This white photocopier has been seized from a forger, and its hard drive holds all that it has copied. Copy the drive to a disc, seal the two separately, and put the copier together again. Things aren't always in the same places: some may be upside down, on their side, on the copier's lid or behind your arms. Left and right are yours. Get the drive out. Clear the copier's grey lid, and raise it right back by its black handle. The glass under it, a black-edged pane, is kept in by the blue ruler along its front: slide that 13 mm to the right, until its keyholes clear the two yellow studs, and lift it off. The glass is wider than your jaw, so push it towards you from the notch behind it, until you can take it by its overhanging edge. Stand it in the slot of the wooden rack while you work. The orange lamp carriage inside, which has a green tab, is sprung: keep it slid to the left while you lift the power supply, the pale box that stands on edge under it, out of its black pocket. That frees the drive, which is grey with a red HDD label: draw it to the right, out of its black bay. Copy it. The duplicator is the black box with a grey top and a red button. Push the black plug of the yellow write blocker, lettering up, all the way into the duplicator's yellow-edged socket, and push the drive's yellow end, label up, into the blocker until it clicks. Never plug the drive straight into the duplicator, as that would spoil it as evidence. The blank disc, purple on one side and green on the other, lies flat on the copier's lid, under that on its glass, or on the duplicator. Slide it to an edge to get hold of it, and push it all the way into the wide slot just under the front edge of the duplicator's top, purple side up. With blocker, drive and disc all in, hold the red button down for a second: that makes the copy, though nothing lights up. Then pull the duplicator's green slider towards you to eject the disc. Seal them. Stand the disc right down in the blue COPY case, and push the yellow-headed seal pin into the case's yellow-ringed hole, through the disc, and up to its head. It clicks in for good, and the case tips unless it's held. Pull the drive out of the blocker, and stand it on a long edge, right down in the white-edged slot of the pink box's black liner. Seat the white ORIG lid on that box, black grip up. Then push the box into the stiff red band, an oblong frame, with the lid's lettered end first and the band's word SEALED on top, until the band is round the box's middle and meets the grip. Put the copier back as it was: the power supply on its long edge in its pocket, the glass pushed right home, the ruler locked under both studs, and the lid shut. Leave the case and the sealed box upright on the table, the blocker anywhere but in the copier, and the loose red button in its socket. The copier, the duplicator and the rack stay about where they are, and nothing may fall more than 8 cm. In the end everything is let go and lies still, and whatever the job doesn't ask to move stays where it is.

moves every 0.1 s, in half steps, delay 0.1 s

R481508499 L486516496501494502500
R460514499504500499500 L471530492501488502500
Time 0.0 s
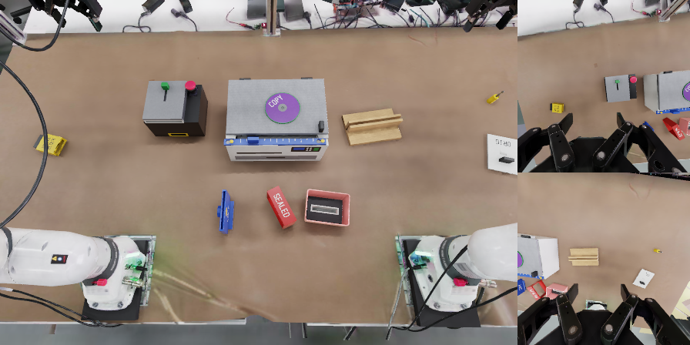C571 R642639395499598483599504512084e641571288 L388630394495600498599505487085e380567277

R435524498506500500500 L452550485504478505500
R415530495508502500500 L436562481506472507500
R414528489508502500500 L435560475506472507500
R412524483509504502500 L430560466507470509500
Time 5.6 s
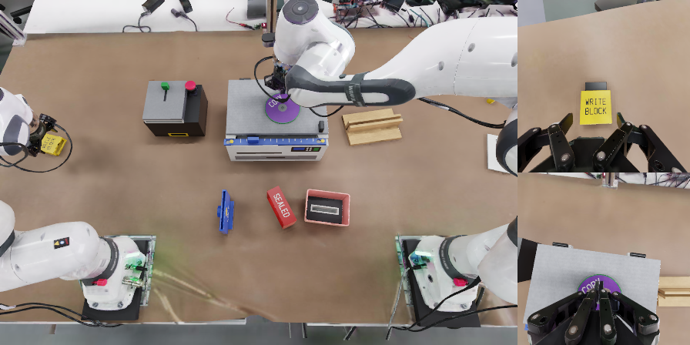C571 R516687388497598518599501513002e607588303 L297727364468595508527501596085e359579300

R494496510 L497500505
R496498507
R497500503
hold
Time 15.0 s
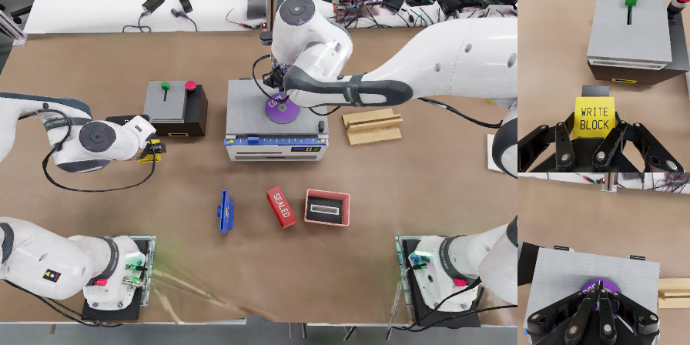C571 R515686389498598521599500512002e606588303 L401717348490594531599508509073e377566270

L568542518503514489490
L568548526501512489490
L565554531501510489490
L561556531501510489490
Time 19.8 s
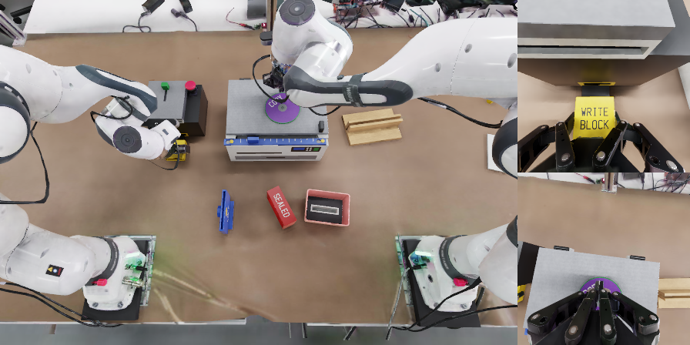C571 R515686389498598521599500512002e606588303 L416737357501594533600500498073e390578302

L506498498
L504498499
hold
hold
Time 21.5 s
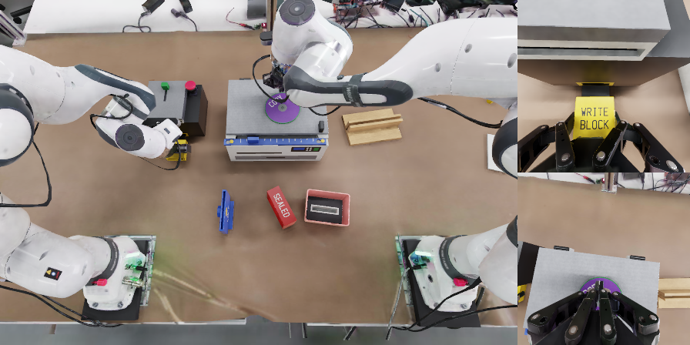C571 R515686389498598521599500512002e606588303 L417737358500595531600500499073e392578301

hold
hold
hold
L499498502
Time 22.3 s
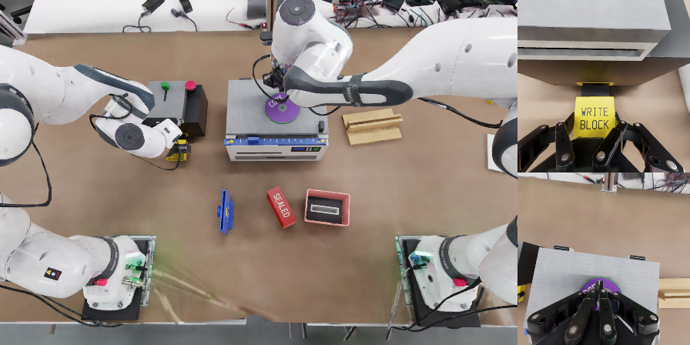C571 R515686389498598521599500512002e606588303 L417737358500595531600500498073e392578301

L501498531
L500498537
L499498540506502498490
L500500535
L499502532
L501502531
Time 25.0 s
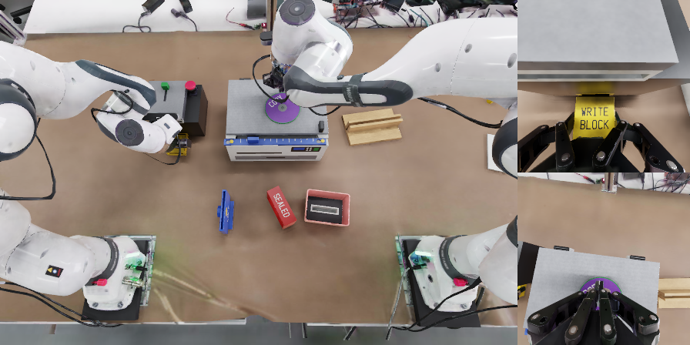C571 R515686389498598521599500512002e606588303 L417737363501594533600500498073e391580304

hold
L501498510
L501498518
L500498523
L502498529
L502498535
L501498541
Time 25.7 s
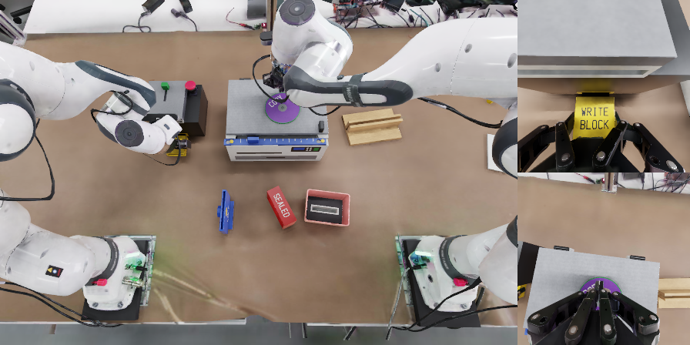C571 R515686389498598521599500512002e606588303 L417737362501594533600500498073e391579303

L501498539
L502500535
L502500535
L502500535
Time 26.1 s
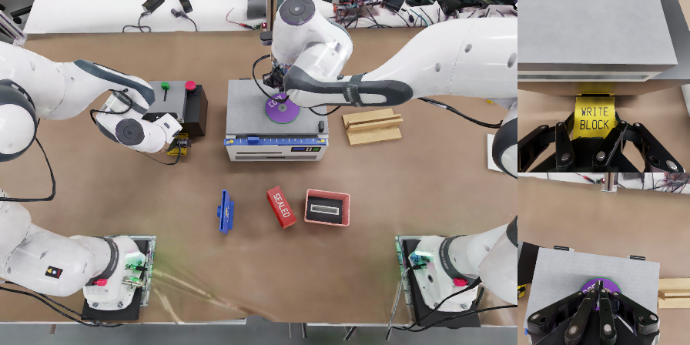C571 R515686389498598521599500512002e606588303 L417736363501594533600500498073e391579303

L502500535
L502500535
L502500530
L503500524
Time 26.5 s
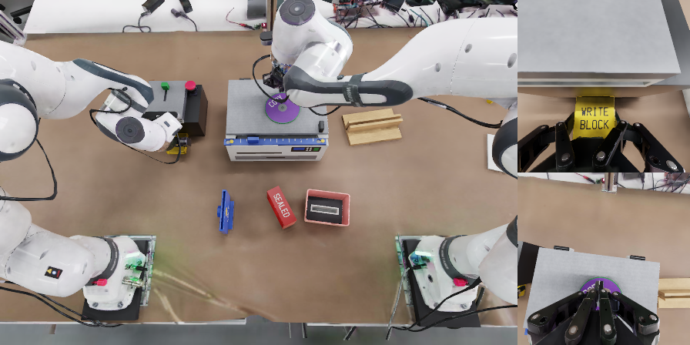C571 R515686389498598521599500512002e606588303 L417736364501594533600500499073e391580304

L502500522
L502500522
L501500516
L501500510
L501500504500500500490
L500498500
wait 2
L500498500500500500514
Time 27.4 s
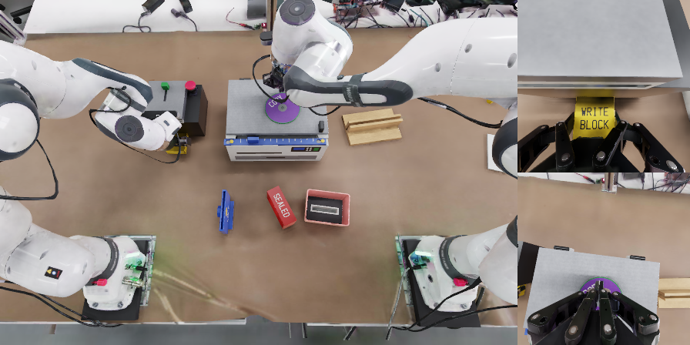C571 R515686389498598521599500512002e606588303 L417736364501595532600499499073e391580304

L500498500500500500513
L500498500500500500513
L499500498500502500508
L498502492
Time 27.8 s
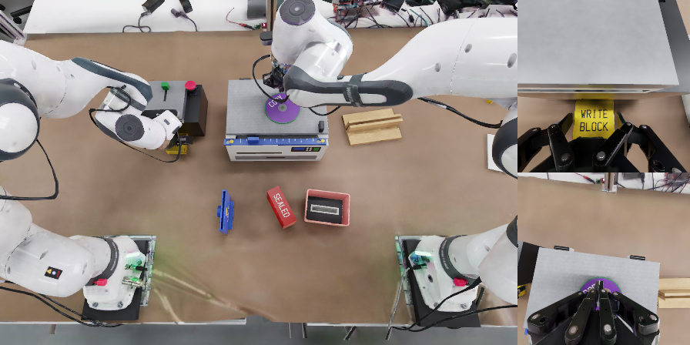C571 R515686389498598521599500512002e606588303 L417736366501594533600499499085e391580304

L497504488
L497504488
L497504488
L497504488
L497504490
L498502492
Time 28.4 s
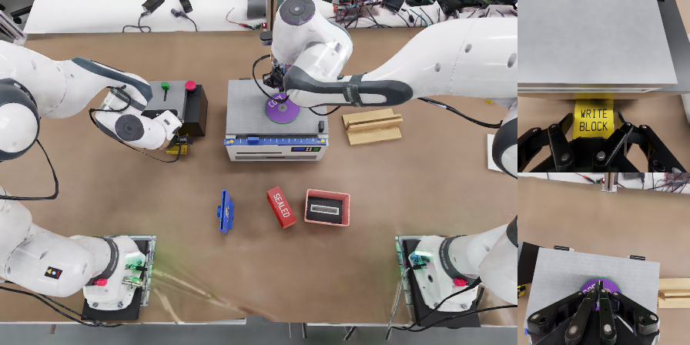C571 R515686389498598521599500512002e606588303 L417736365502595533600499498085e391580304

L497500497
hold
hold
hold
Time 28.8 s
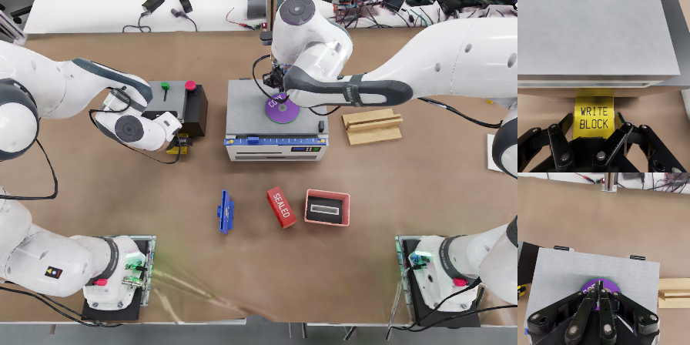C571 R515686389498598521599500512002e606588303 L417736364502595532600499498085e391580304

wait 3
R498510515 L501478496
R498520530 L501458487
R494530545 L505432480502500501500
R489540557 L507410475505500505500
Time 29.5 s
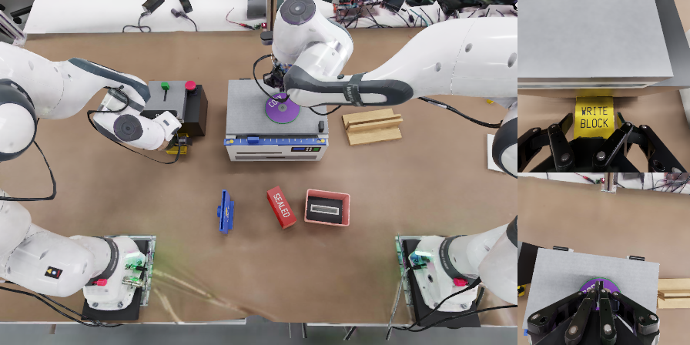C571 R516687390498598520599500512002e606589303 L417735364502595532600499497085e391578302

R484542554 L520398476513504509500
R480542547 L531394477516506512500
R481534537 L527412480516506512500
R482526526 L537416483517508516500
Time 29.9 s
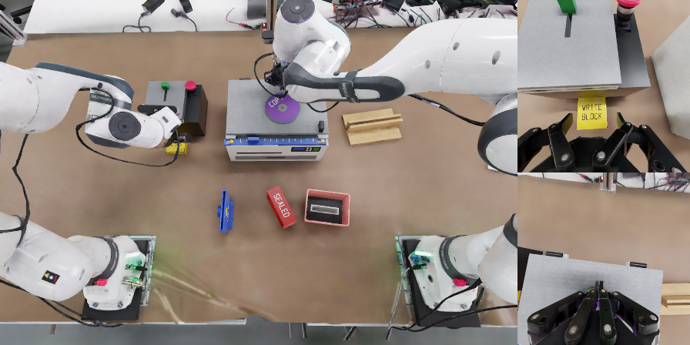C571 R516691395498598520599500512002e605592306 L420722363500593537600502493085e388571289

R485522521 L539420485516508518500
R488520518 L540426489515508516500
R490520515 L546424487516510518500
R490522515 L550422486518512520500
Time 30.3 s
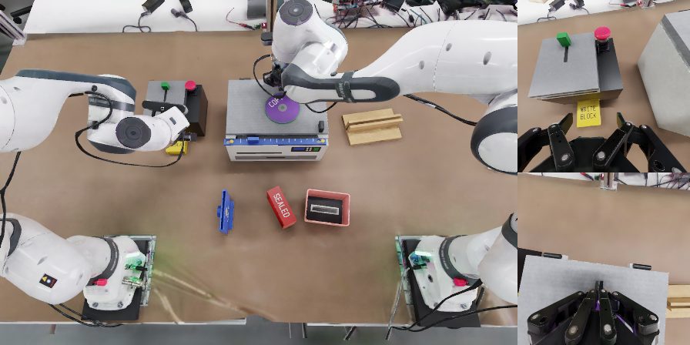C571 R516694396497598519599500512002e604594308 L427711362495589545599511488085e385567276

R492524515 L554422485517512522500
R492520515 L562422482518512526500
R492518517 L565424481518514528500
R494514516 L562434482517512524500
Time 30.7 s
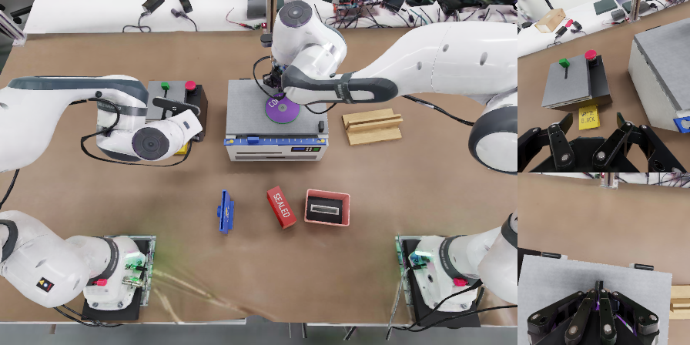C571 R515695396497598519599501512002e604594308 L434700360488583555595525483085e383565267

R494512516 L570438484516514527500
R494512514 L575442487516514529500
R494512514 L568454489511512524500
R494512514 L577458484512512526500
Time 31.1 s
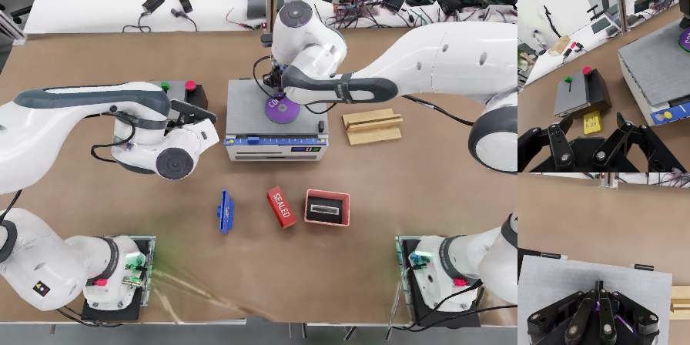C571 R515695396497598519599501512002e603594308 L443690358482573566589541479085e384565261

R493512512 L582464481511512530500
R493512512 L572476484508508527500
R494512510 L583484478506510529500
R498512507 L590492474507510533500
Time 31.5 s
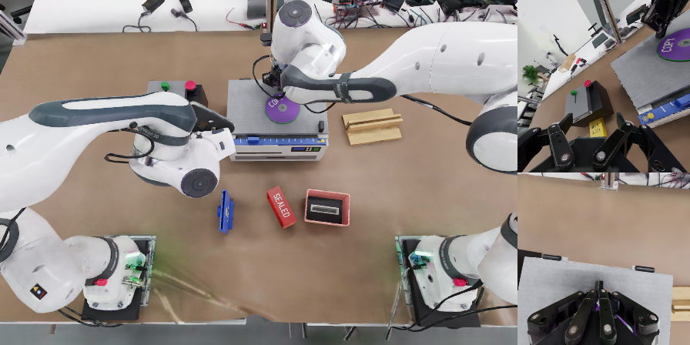C571 R515695397497598520599501512002e603595308 L451682356478563574580555478085e386565260

R499512504 L577502478504508528500
R501512504 L588504473504510530500
R501512502 L592504472505510534500
R501512502 L579504478504508530500
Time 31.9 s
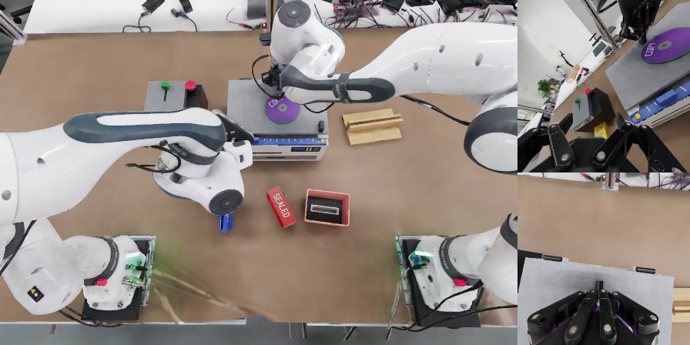C571 R514695397497598520599501512002e603595309 L461678353474554580570568477085e393566263

R501512502 L588504475505510532460
R501512502 L596506471508512535460
R501512502 L585508476506512529460
R501512502 L594510471509512531460
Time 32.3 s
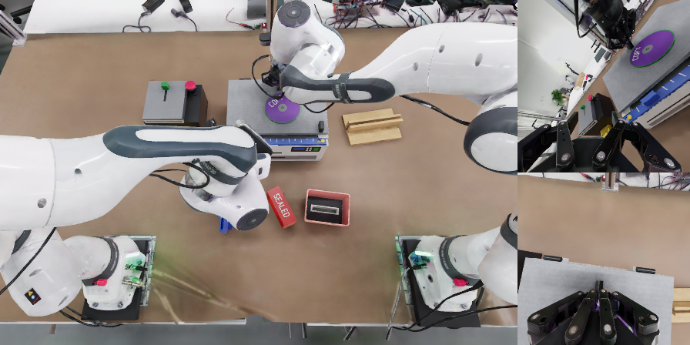C571 R514695397497598520599501512002e603595309 L470675349471545585557579478060e401568267

R502512501 L598510470510514535474
R502512501 L586510473507512531482
R502512501 L595516469509514533494
R502512501 L598518466510514535500
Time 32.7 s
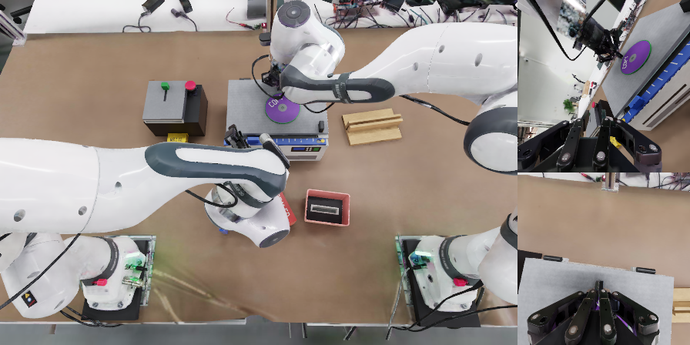C571 R514695398497598520599501512002e603595309 L481673345471535589544588480027e410572270

R502512501 L591520468509512533500
R502512501 L596530466511514532500
R502512501 L601536467513514532500
R502512501 L594538471513514530500
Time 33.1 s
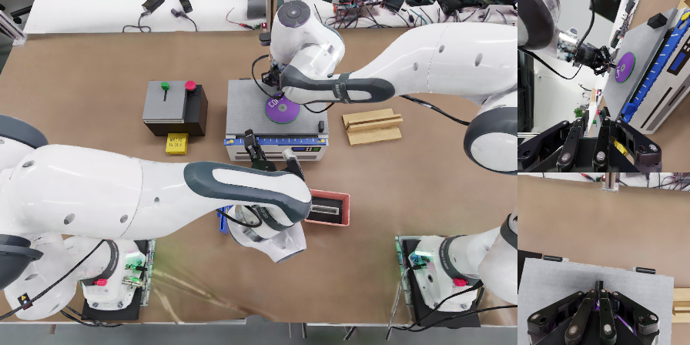C571 R514695398497598520599501512002e603595309 L493672341475524594529594484026e420577272

R502512501 L594552473513512530500
R502512501 L594564479513512530500
R502512501 L583564485512510526500
R502512501 L577572493511510524500
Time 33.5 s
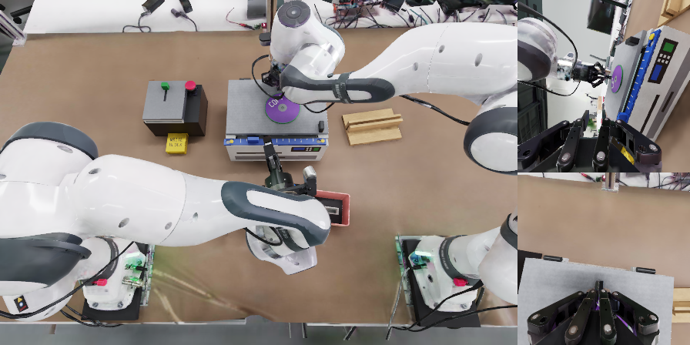C571 R514695398497598520599501512002e603595309 L505676338481514597517598490026e430585274

R502512501 L568572497510508522500
R502512501 L560568498510506520500
R502512501 L549562498509504518500
R502512501 L543556498508502514500
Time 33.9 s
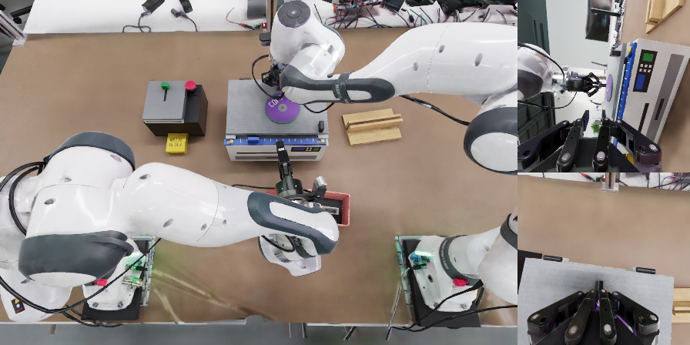C571 R514695398497598520599501512002e603595309 L513683338485507599508599494026e439594275

R502512501 L537550498508502512500
R502512501 L532544497505502511500
R502512501 L526536495505502511500
R502512501 L522532496505500511500
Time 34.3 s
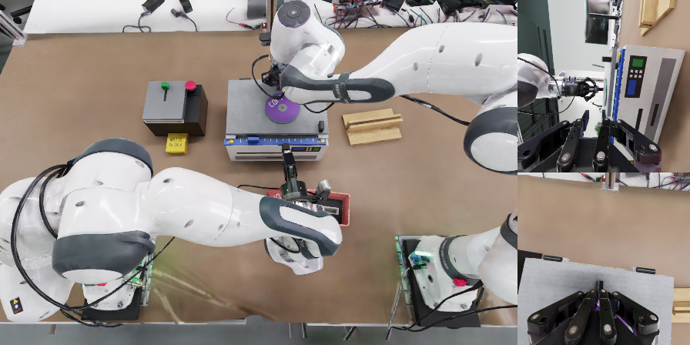C571 R514695398497598520599501512002e603595309 L517688339487504599505600497026e443600275

R502512501 L521532494505500509500
R502512501 L521534494505502509500
R502512501 L523536493505502509500
R502512501 L519534493505502509500
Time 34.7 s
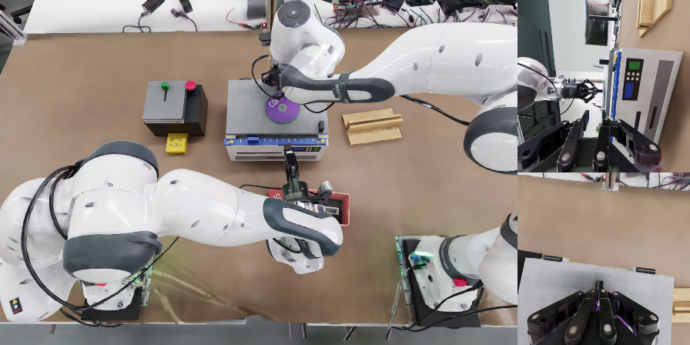C571 R514695398497598520599501512002e603595309 L519690339488503599504600498026e445602275

R502512501 L517530493505500509500
R502512501 L512526492503500510500
R502512501 L512522492502498508500
R502512501 L510520491502498508500
